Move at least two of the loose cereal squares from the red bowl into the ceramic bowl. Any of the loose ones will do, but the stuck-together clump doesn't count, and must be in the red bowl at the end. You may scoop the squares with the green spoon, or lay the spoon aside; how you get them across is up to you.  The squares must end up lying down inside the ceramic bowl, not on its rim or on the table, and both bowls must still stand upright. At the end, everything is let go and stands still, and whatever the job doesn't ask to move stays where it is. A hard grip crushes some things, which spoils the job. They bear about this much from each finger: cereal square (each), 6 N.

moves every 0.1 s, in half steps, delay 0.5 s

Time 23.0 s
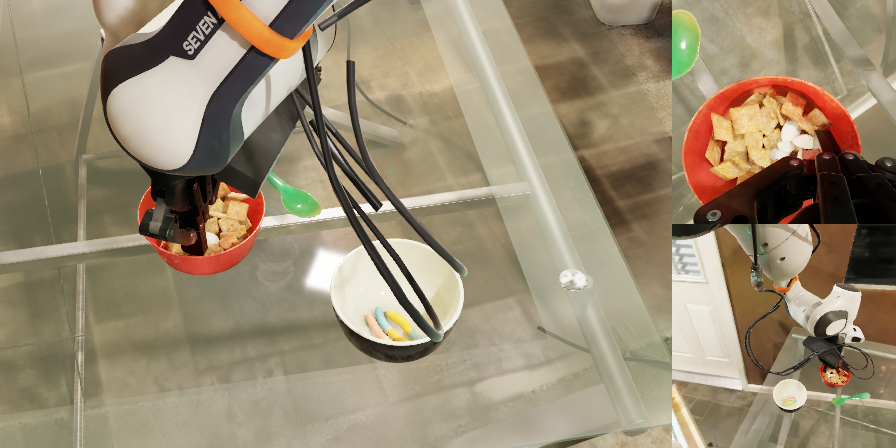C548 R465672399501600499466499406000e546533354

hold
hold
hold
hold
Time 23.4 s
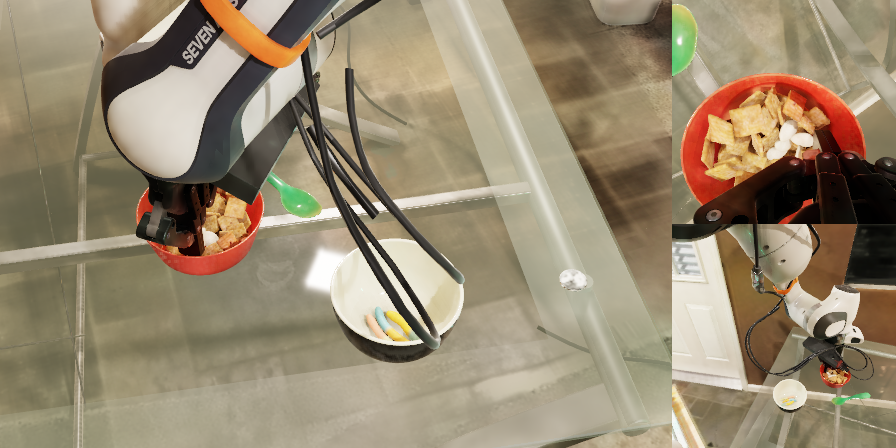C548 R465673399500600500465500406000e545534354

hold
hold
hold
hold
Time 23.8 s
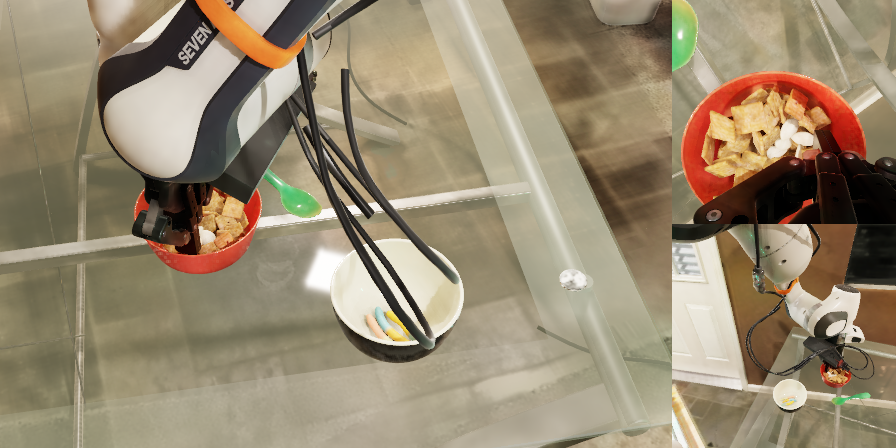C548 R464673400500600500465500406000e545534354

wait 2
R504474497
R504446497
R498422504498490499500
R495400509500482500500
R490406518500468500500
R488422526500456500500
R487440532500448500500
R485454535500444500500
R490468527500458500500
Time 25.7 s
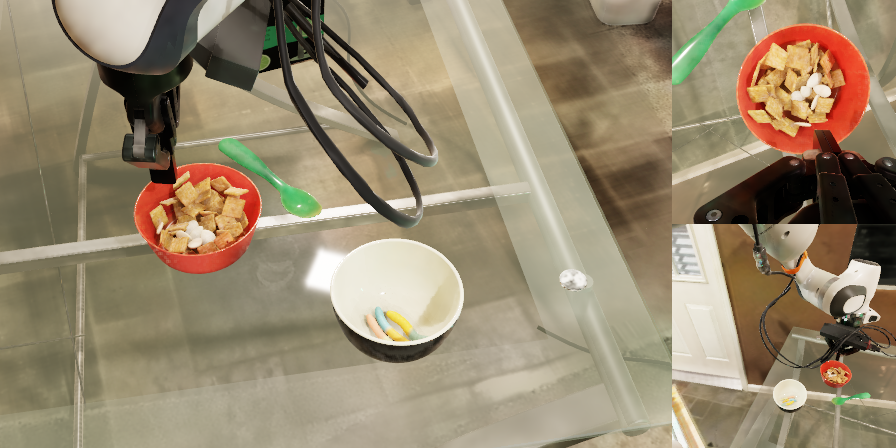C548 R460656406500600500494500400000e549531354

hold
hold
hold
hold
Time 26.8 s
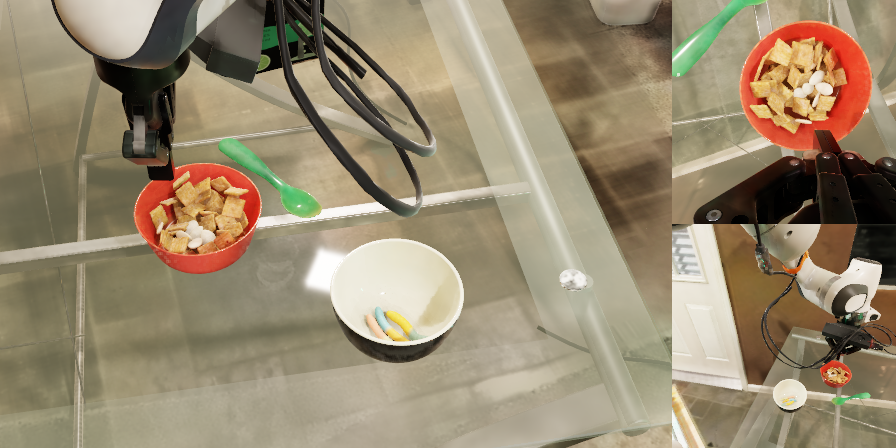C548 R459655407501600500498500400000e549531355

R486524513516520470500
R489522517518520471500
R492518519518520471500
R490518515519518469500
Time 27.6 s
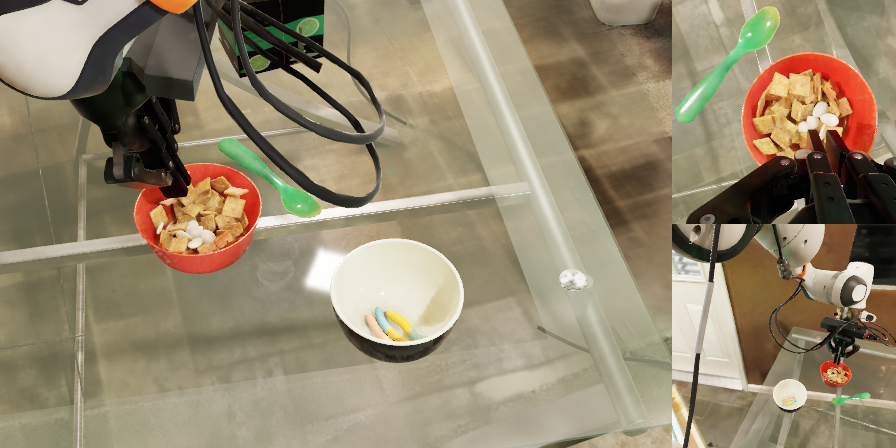C548 R463659407531595505488510401009e538541355

R485504510510506494500
R489498508508504498500
R490496506507504499500
R492496502507504499500
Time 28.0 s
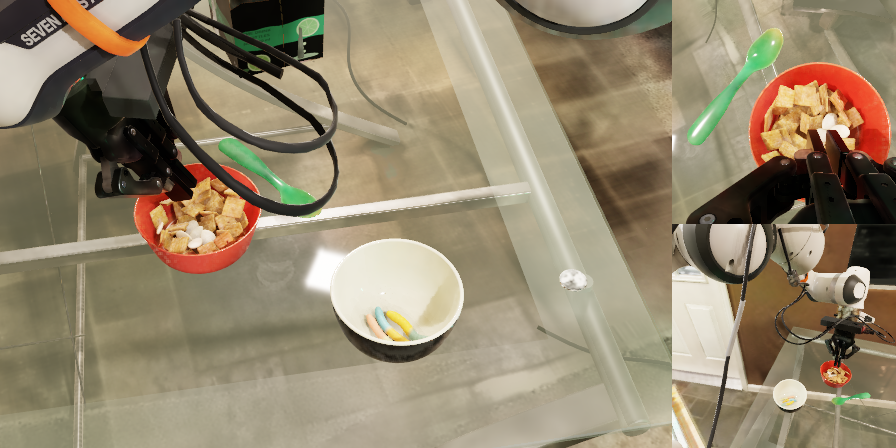C548 R464661408545589509483518403009e531550354

R494498499507504499500
R495500497
hold
hold
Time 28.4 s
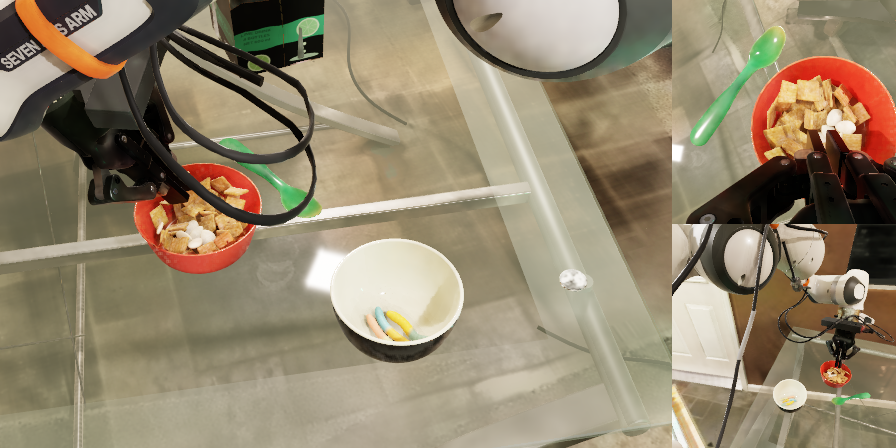C548 R462663409548587510482521404009e528555354

hold
R504500502
hold
hold
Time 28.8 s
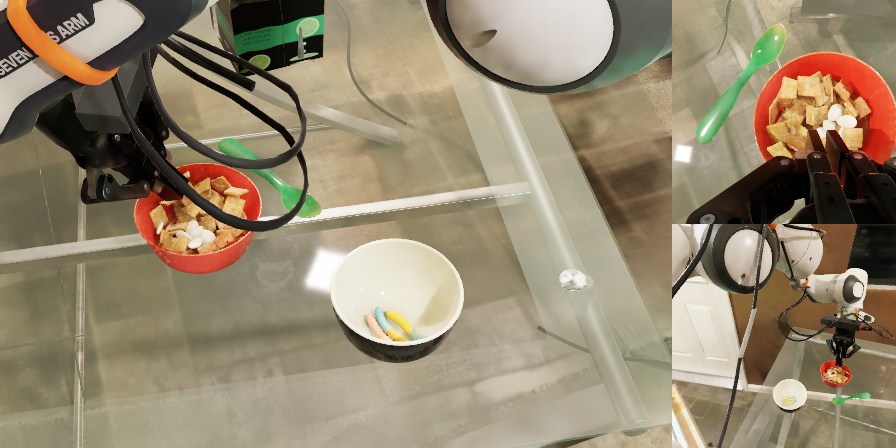C548 R461662409549586512481524405009e527555353

hold
hold
R509514500
R515526501
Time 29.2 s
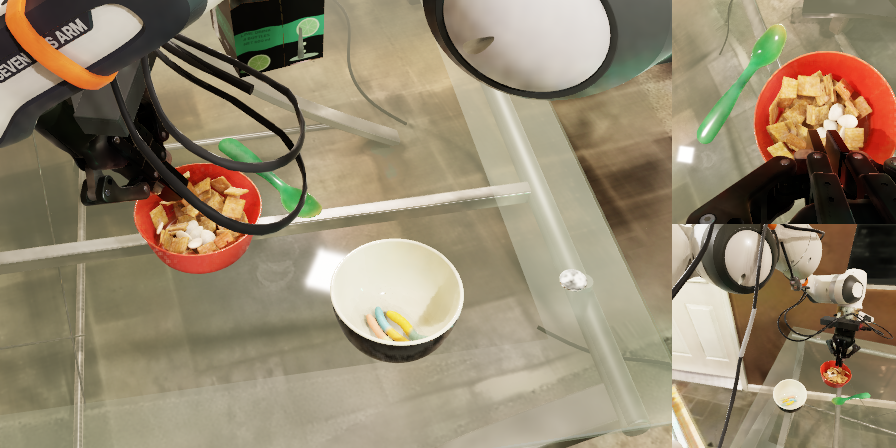C548 R461662409549586512480525405009e527556353

R519534503
R519536503
R516534504
R514530503
R513526505
R510520503
R510518503
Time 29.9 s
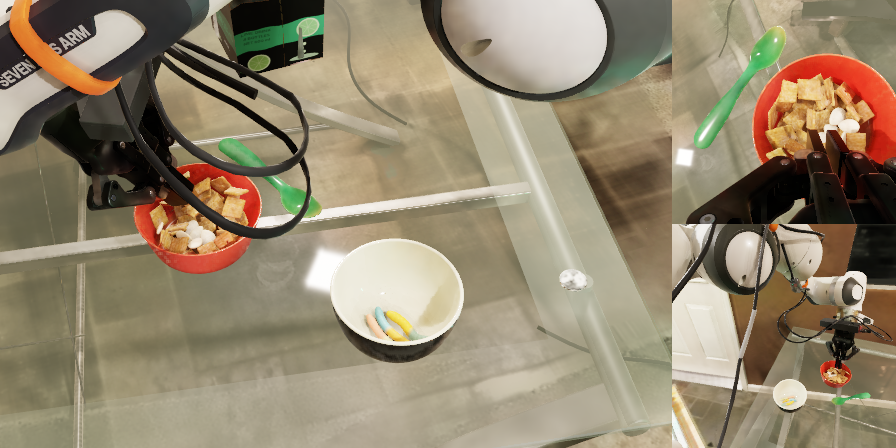C548 R463665409550586512481524405009e527556353

R510518503
R510518503
R510516503
R507514504
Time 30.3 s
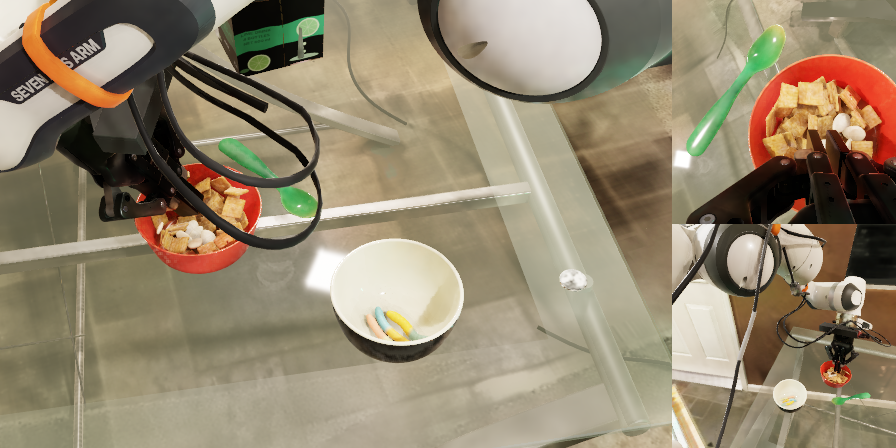C548 R465668410550586511481524405009e527557354

R505510503
R505508503
R504508502
R504508502
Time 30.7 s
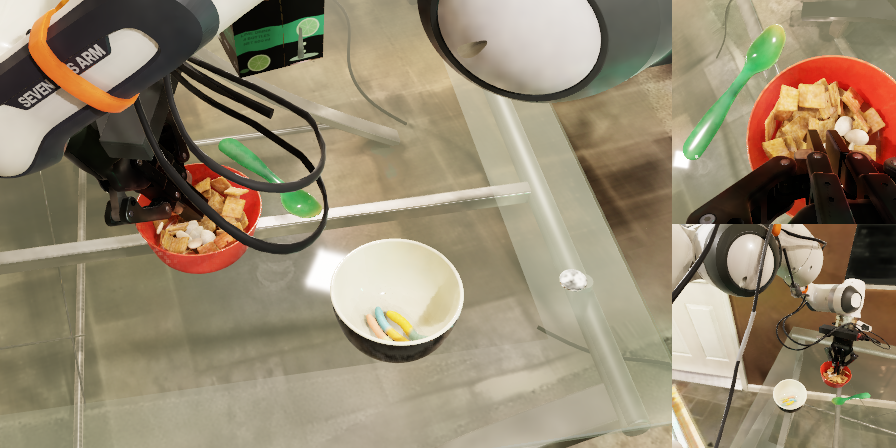C548 R465670410550586511481524405009e527557354

R505506503
R504500500
R503496499
R502492496
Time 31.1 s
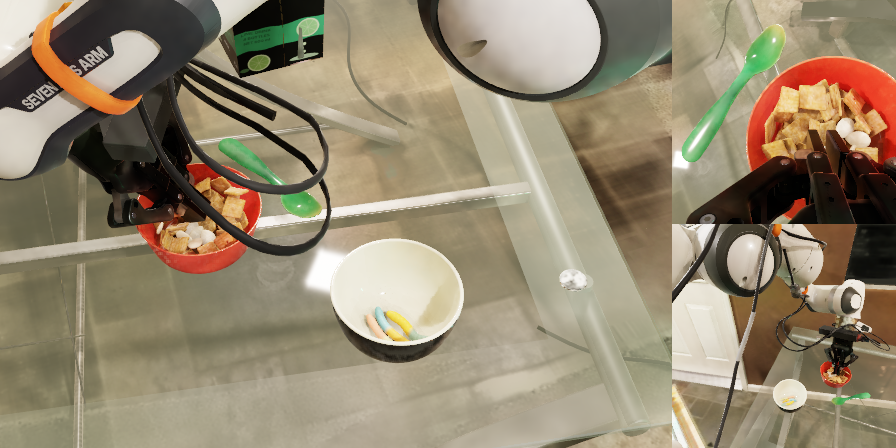C548 R466670410550586511481524405009e527557354

R502492496
R502494496
R502496496
hold
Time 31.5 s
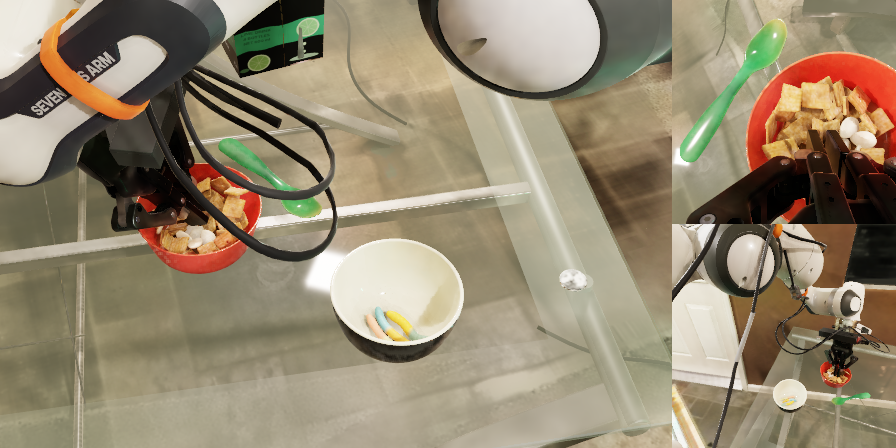C548 R466672411549586512480524405009e527557354

hold
hold
hold
hold
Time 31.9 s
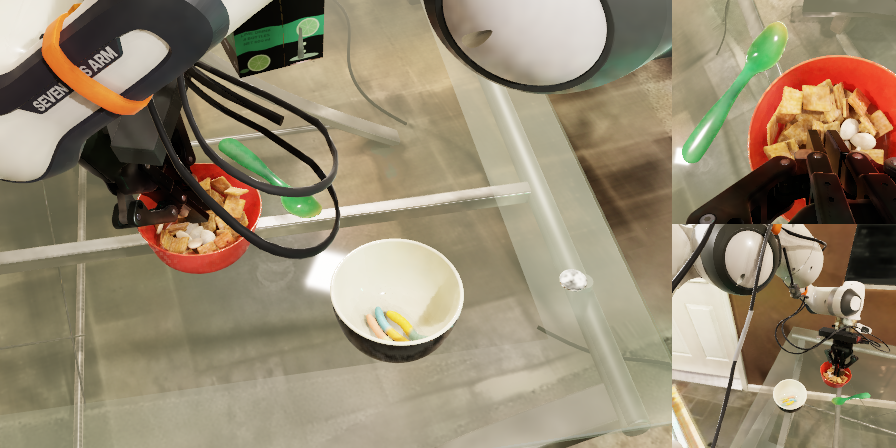C548 R466671410549586512480524405009e527556354

hold
hold
hold
R499502502
R499504502
R499504502
R499504502
R499504502
R499504502
R499504502
R499504502
R499504502
R499504502
R499504502
R499504502
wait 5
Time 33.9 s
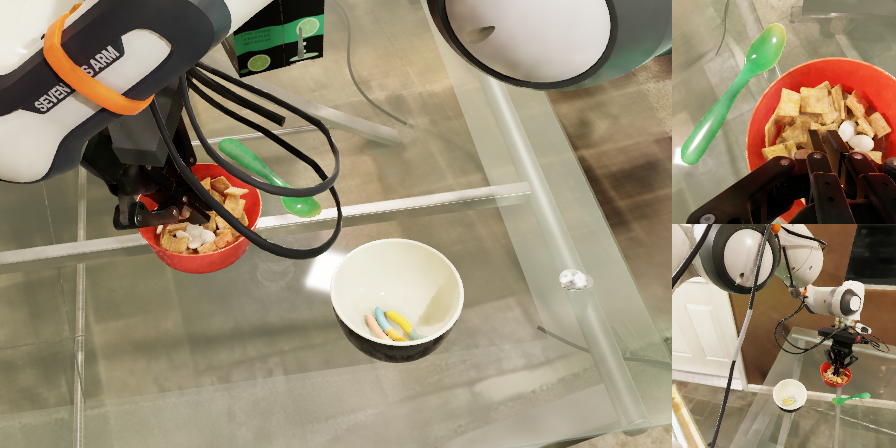C548 R467671410549586512480524405009e528555354

R497498501500500500492
R497498501500500500492
R497498501500500500495
hold
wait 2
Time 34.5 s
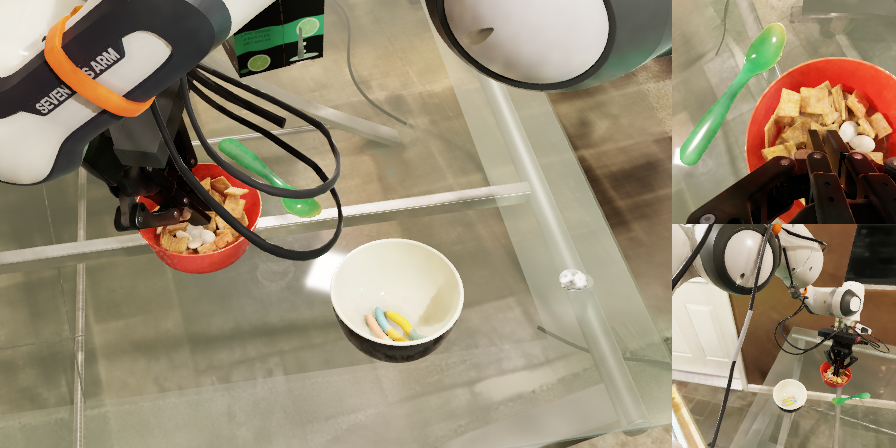C548 R467672410549586512480524405008e528556354

hold
hold
hold
hold
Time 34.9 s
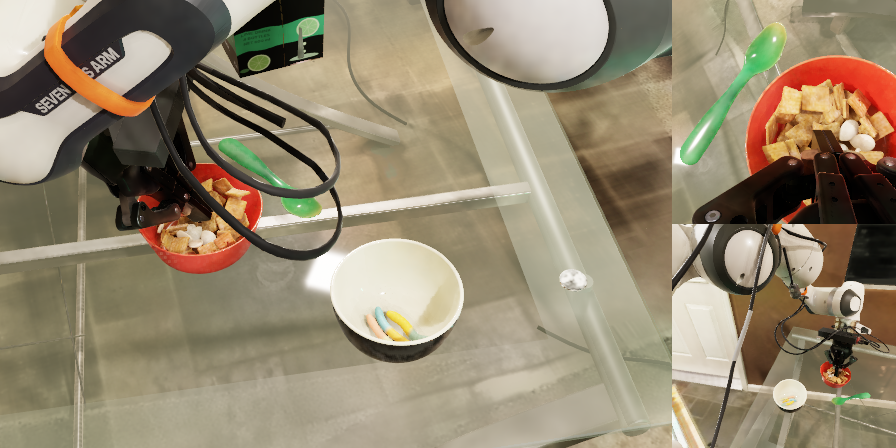C548 R466672410549587512480524405002e528556354

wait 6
R503492499
R503486499
R503470499
R504456500
R505436498
R506418497
R508430498
R509450496
R510472494
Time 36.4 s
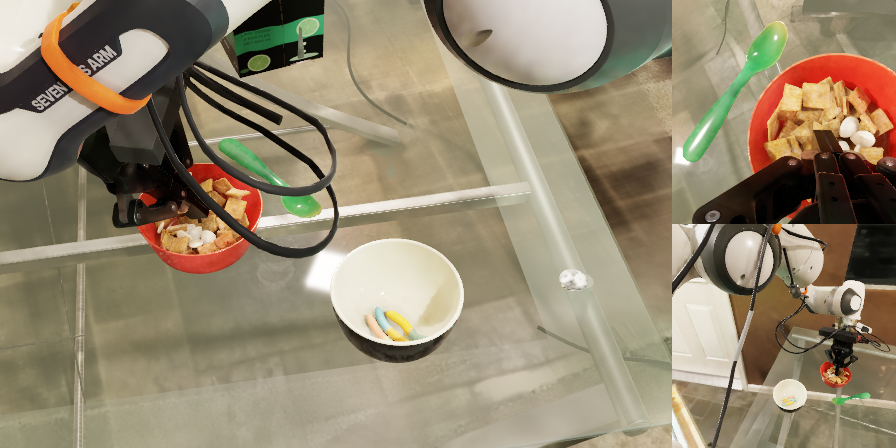C548 R466671411549586512480524405002e528556354

R513488493
R513492493
R513494493
R510492494
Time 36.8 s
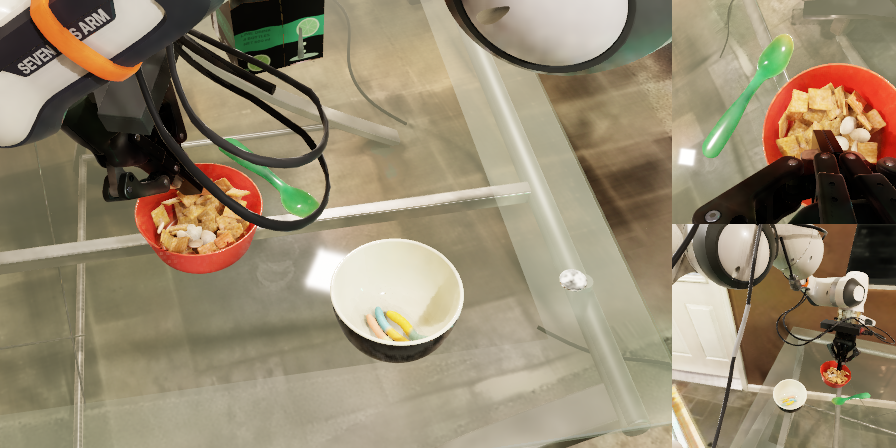C548 R465662411549587512479525405002e529553353

R509492496
R505494496
R501496498
hold
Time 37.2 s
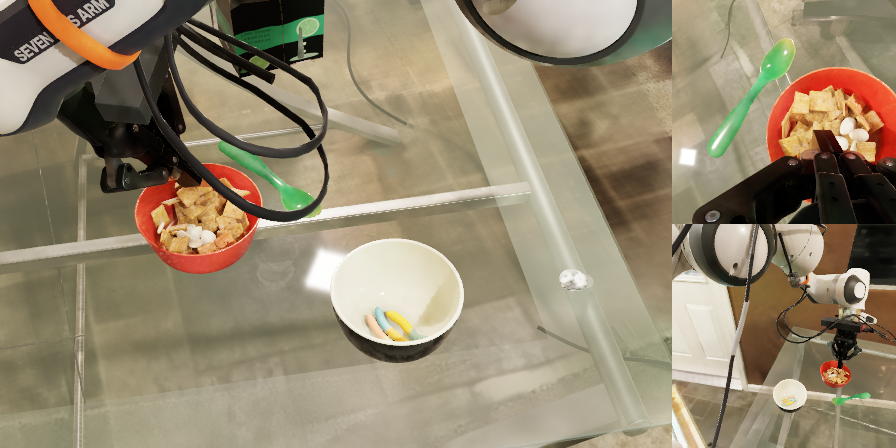C548 R465661411549586512479525405002e529552353

hold
R496504503
R496504503
R495504504
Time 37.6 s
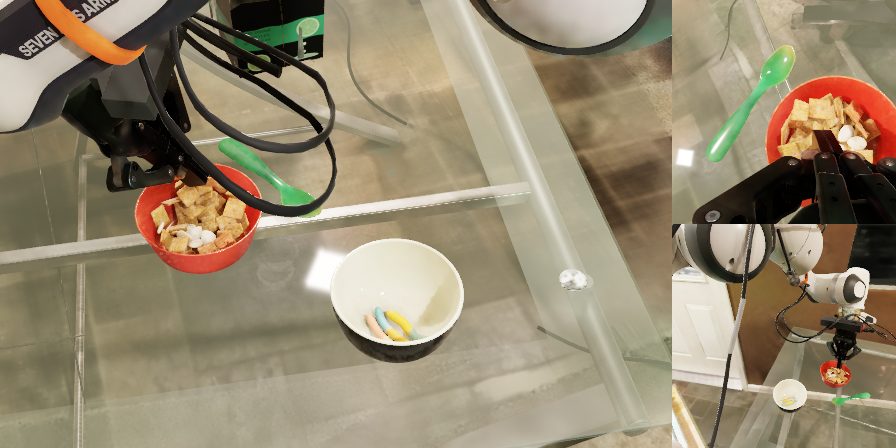C548 R467660410549586511480524405002e530550353

R495504504
R497504505
R498504504
R498504504
R498502504
R499502502
hold
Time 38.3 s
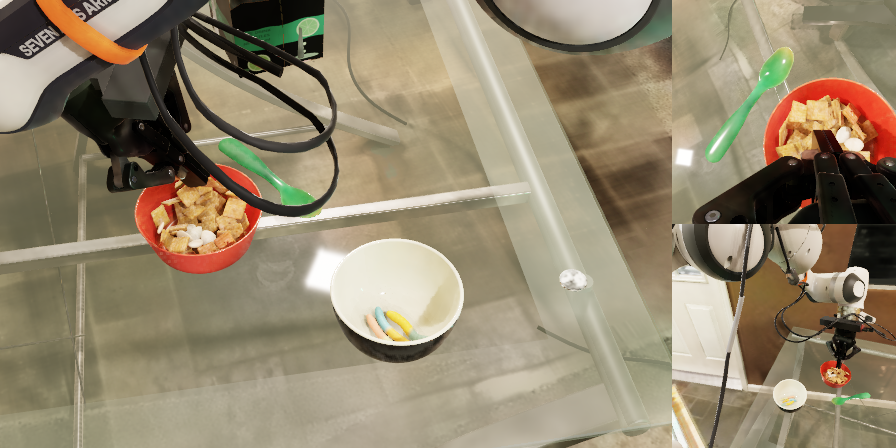C548 R467659410549586512481524405002e530550353

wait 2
R521488486496496507498
R543476471492494514498
R567458457489492521498
R563454459489494517498
R576448448487494520498
R581452439486494522498
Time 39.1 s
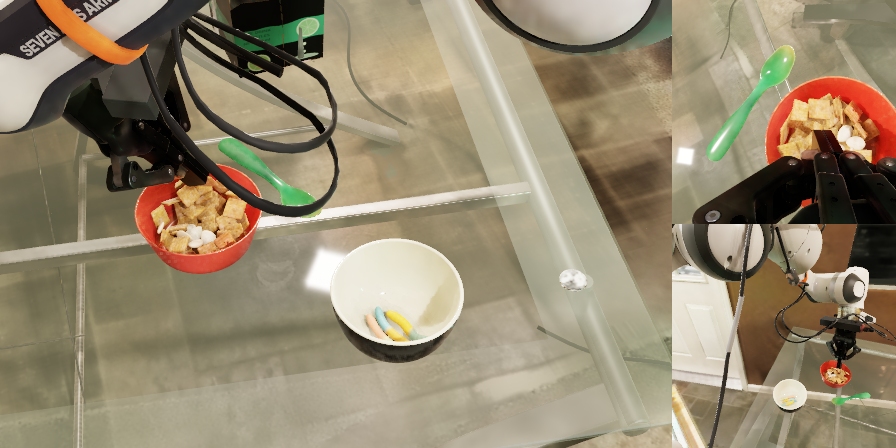C548 R467660410549587512481524405002e531549352

R590458431483492527498
R575466438486494522498
R577472435486494522498
R579480429487492525498
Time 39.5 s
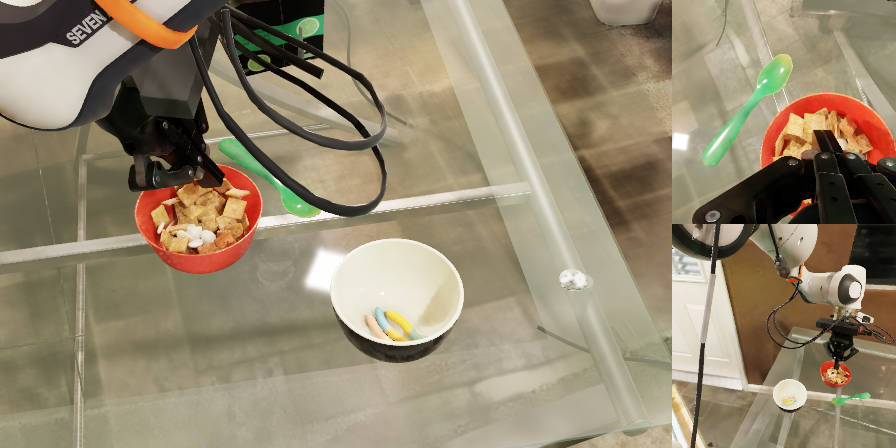C548 R471658408542590512483521404002e537540350

R585486423485492528498
R570486438488494523498
R573482437488494523498
R573482437488492526498
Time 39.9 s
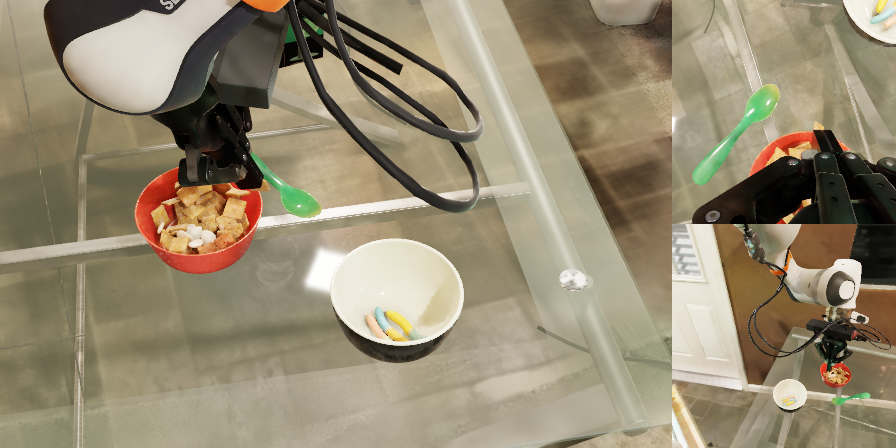C548 R481653403533594510485516402002e549528347

R575484434488492526498
R565484444490494522498
R559482450491494520498
R551482457492494519498
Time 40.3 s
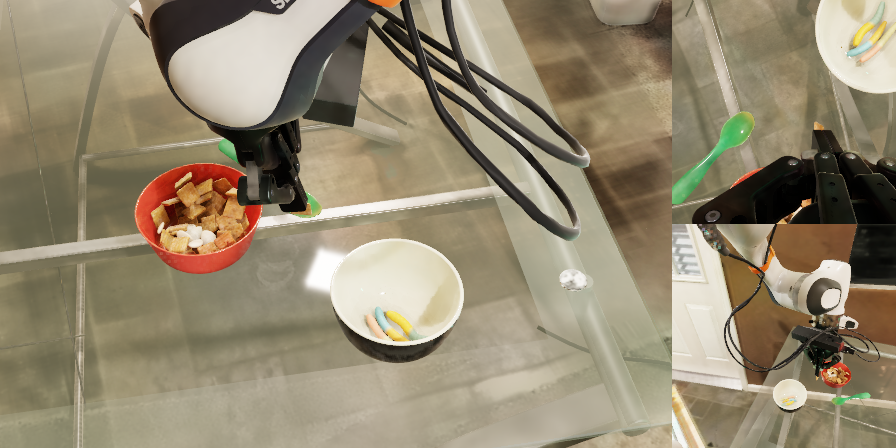C548 R491653395523597507488510401002e560520343

R543484462493496517498
R538484468496496516498
R532484474497498514498
R526484478496498511498
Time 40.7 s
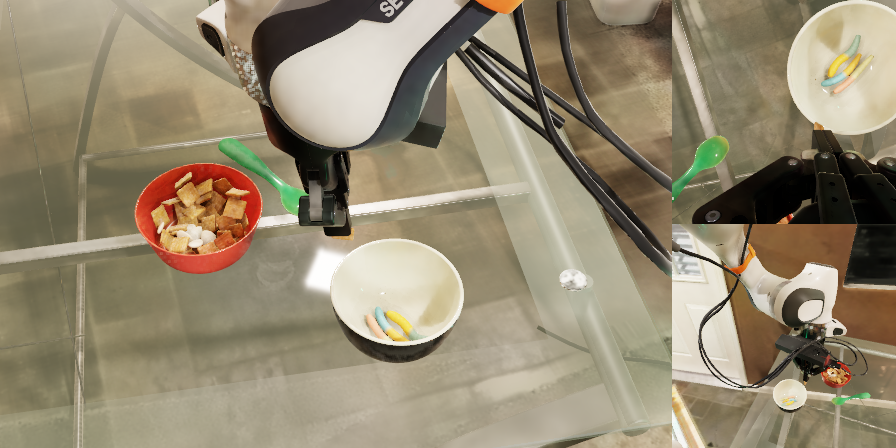C548 R500654388514599504491505401002e571515339

R523484483496498511498
R519486485496498511498
R520486488497498510498
R520488488497500510498
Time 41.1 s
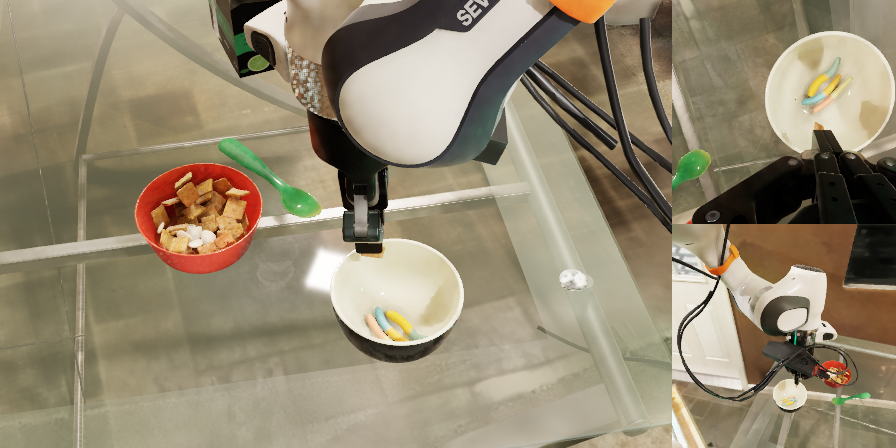C548 R506653383508600502494503400002e578512336

R515486492498500508498
R509486496496500507498
R504486500497500505498
R501486503
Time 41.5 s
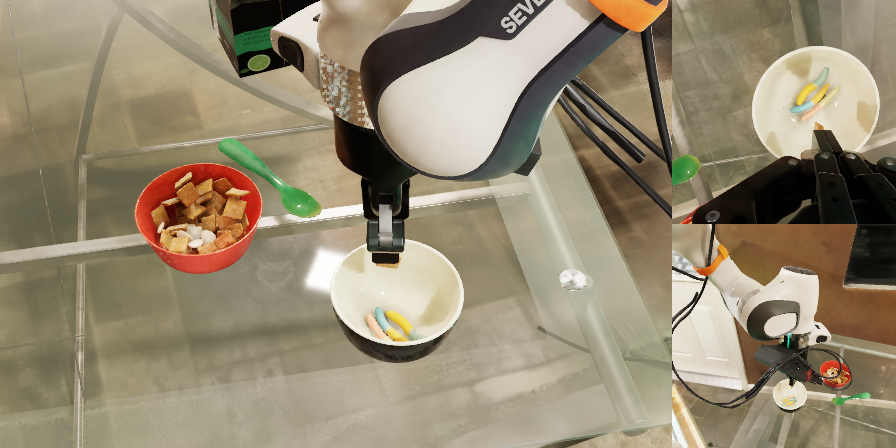C548 R509653381504600501495501400002e583511334

R501488503
R501488503
R501490503
R502492501
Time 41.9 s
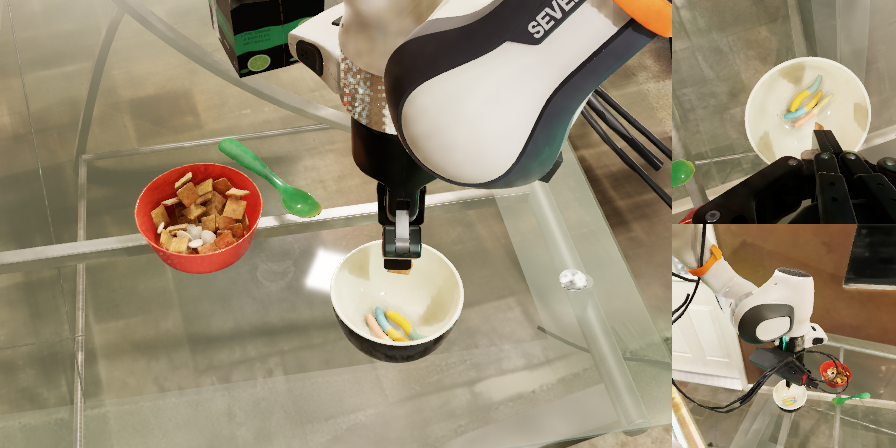C548 R511653379502600501496501400002e585510333

R502496496
R500498496
R500500496
hold
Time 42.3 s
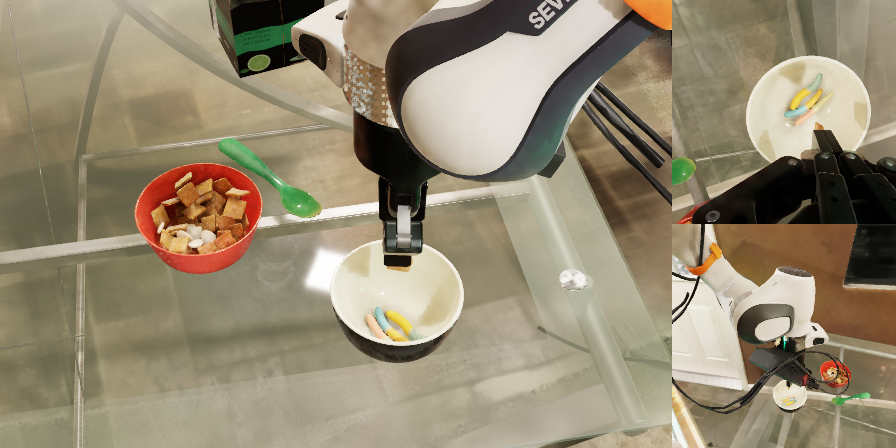C548 R511652380501600500496500400002e586510333

hold
hold
hold
R506530510513502498498
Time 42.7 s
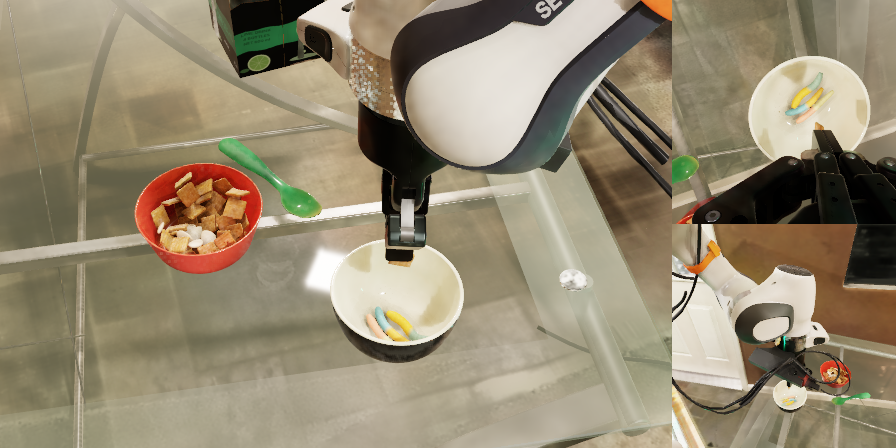C548 R511651380500600500496500400002e587510332

R515556519526502498498
R516568525530502498498
R514578521530502498498
R508574518527502501498
R502566517524504502498
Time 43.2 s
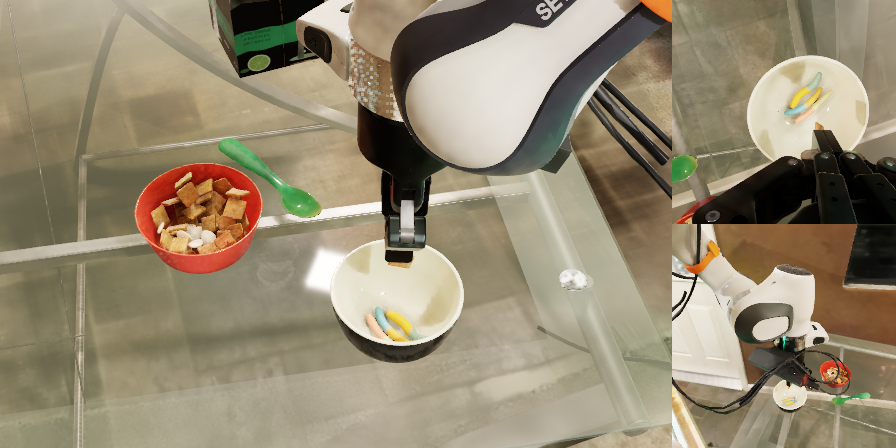C548 R511651380500600500496500400002e587510332

R498558512519504503498
R495548509514504503498
R489540508510504503498
R485534510505504503498
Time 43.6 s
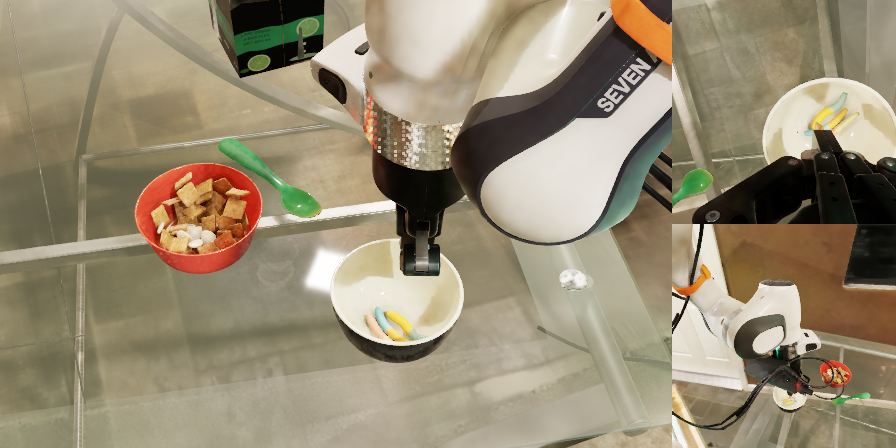C548 R515659383502599515497515401002e583511334

R482532513
R482532513
R484534512503502504498
R485532510
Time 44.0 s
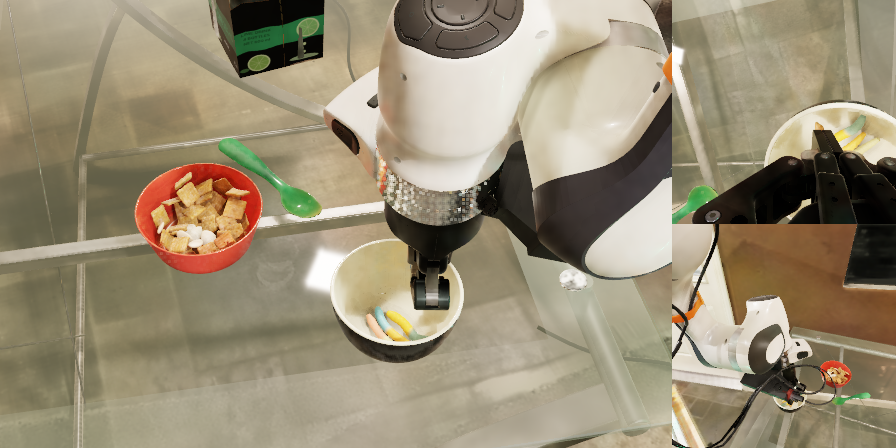C548 R517666384503597525497525403002e578513339

R486526508
R485520506
R484516505
R484514505
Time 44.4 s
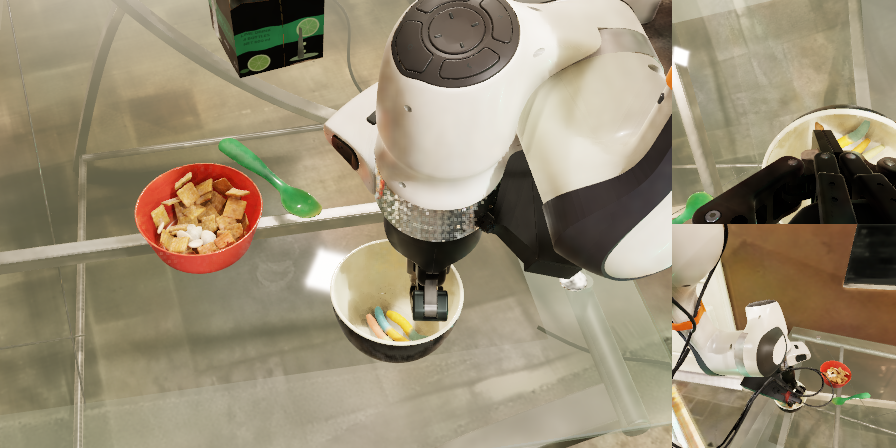C548 R517668385503596526496526404002e575514341

R484512505
R486512504
R490510501
R494506499
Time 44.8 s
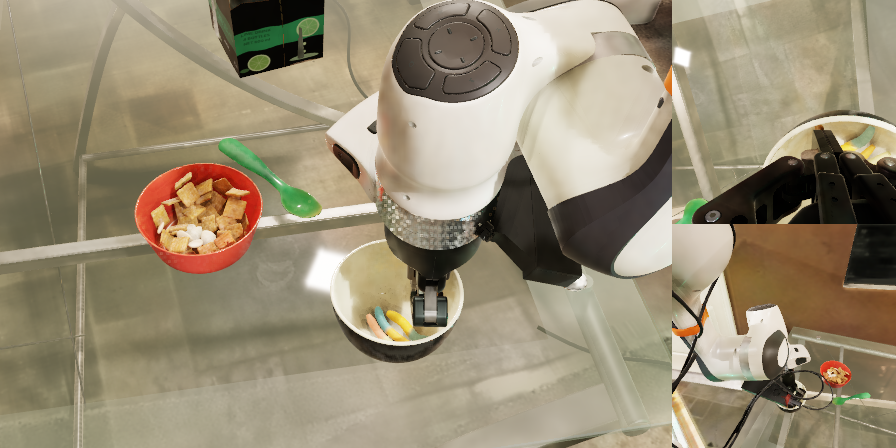C548 R517671385503596527496527404002e573515343

hold
hold
hold
R503496499
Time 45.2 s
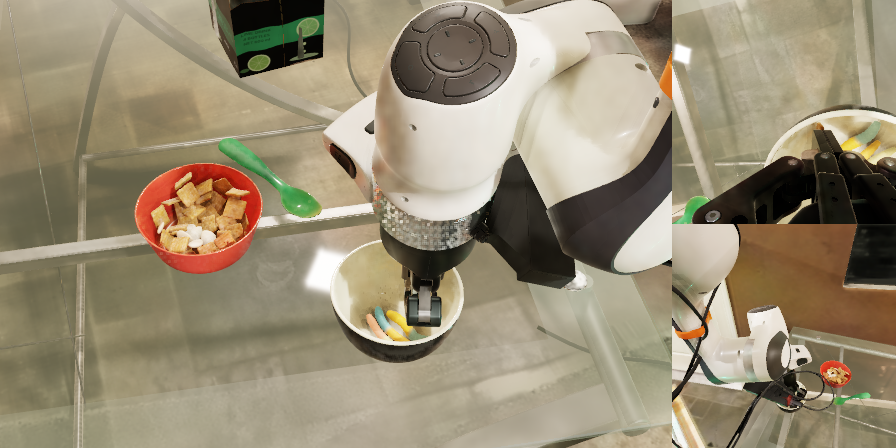C548 R516672386502596527495527404002e571515344

R503496499
R503496499
R503496499
R503496499
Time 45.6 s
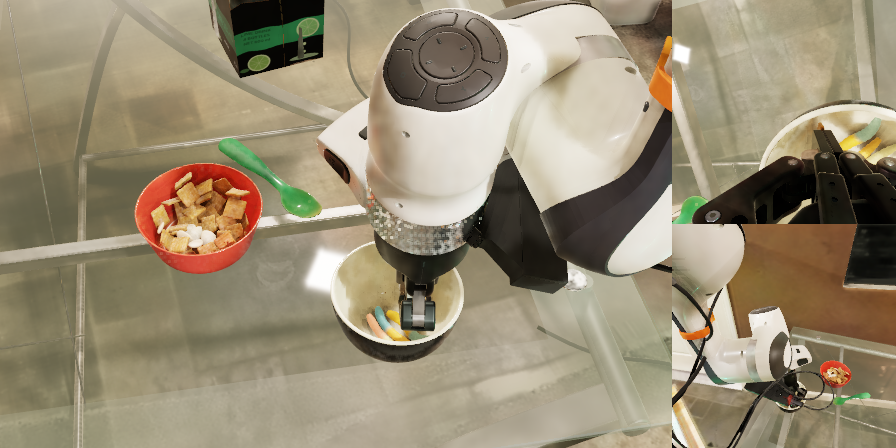C548 R515673386502596527495527404002e570516344

R503496499
R503496499
R503496499502500501514
R503496499502500501510
R503496499500500500506
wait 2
R502500496
R504500497
R504500497
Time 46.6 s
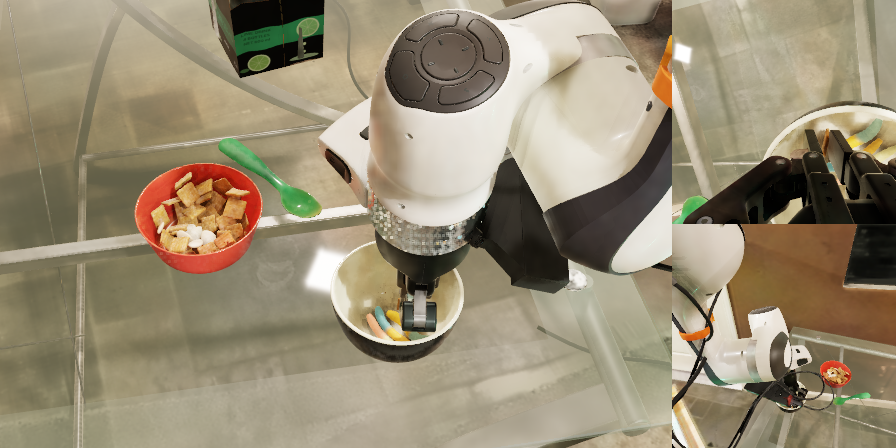C548 R515672386502596527495527404013e570516344

hold
hold
hold
hold
hold
